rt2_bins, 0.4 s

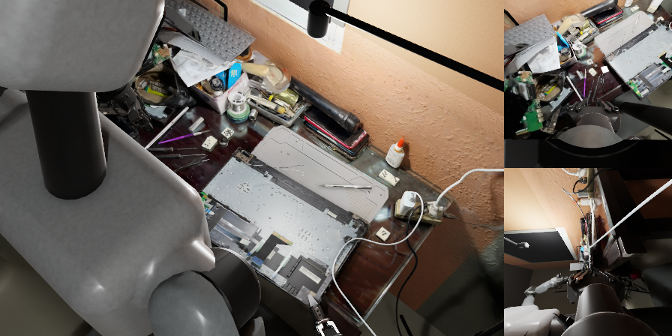R 239 -246 34, 48 88 -3, -5 -1 -100, 8. L 290 304 131, 23 -13 -96, -50 -87 0, 28. Camera -95 -372 1147, 39 34 -85, 66 -75 0

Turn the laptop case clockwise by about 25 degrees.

0 128 128 128 128 128 128 255 128 128 128 128 128 128 174
